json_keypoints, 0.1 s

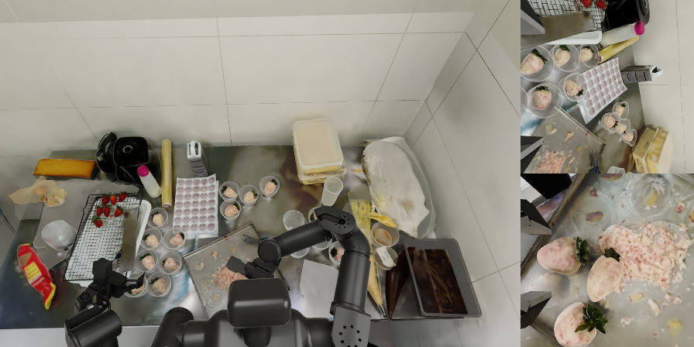R 216 -5 73, 0 0 -100, 88 -48 0, 69. L 253 438 257, 76 -30 -57, -37 -93 0, 107. Camera -84 -7 1345, 55 -1 -83, -1 -100 0
{"right": {"points": [216.2, -5.4, 192.8, 177.1, 16.0, 72.8, 255.3, -26.5, 72.8]}, "left": {"points": [161.4, 473.5, 326.0, 229.6, 378.9, 256.8, 276.1, 496.6, 257.3]}}

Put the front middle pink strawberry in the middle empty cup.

{"right": {"points": [211.1, 4.8, 172.6, 171.0, 26.8, 52.7, 250.4, -17.5, 52.5]}}
